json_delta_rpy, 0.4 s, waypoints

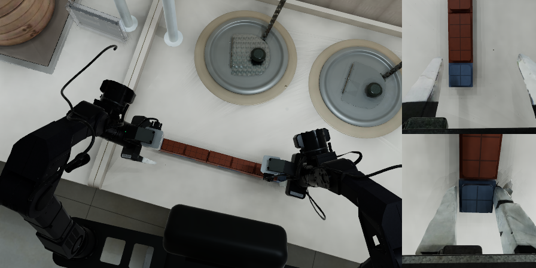R 261 -170 37, 2 27 -96, 100 -5 0, 31. L 261 173 86, -3 -64 -77, -100 6 -1, 70. Camera 121 28 967, 22 4 -97, 20 -98 0

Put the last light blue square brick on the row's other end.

{"right": {"position": {"x": -0.2, "y": 0.0, "z": -0.7}, "rotation": {"roll": 0.0, "pitch": 0.1, "yaw": 0.0}, "grip": 0.24}, "left": {"position": {"x": -0.1, "y": -0.2, "z": 0.2}, "rotation": {"roll": -0.1, "pitch": 0.0, "yaw": 0.0}}}
